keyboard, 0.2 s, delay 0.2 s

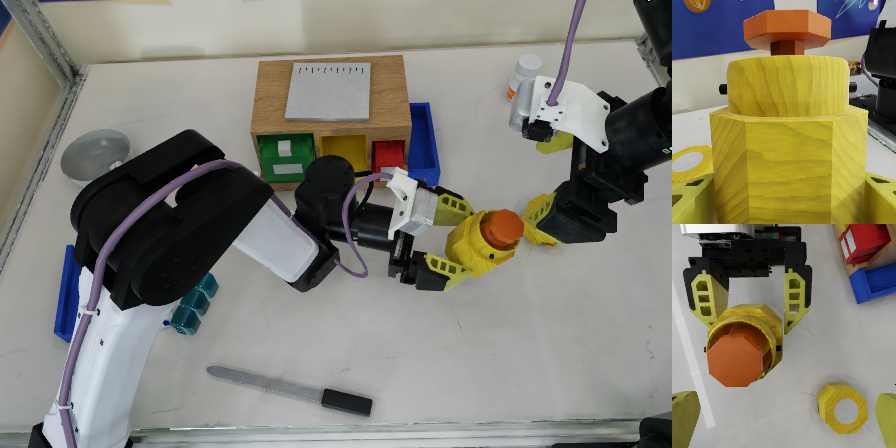R 197 395 299, -44 87 22, 29 -9 95, 87. L 139 508 289, 96 -1 -27, -27 8 -96, 64. Camera 619, -4 84 54, 100 5 0

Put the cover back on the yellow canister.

R> d17 f10 w19 k2 l4 z6 L> x40
